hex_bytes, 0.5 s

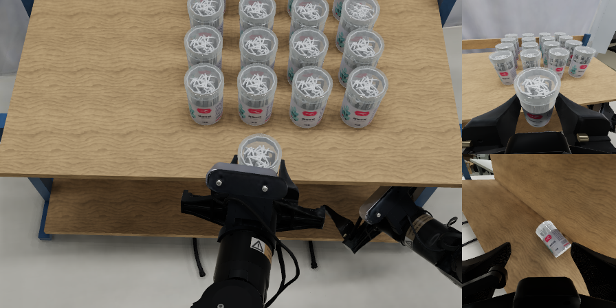R 199 871 380, -56 45 70, 70 -19 68, 99. L 34 645 308, 12 39 91, 99 -1 -13, 48. Camera 989, 0 89 46, 100 0 0

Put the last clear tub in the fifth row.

7B98F18BA8997FE8030158137E783486D8247DDF04
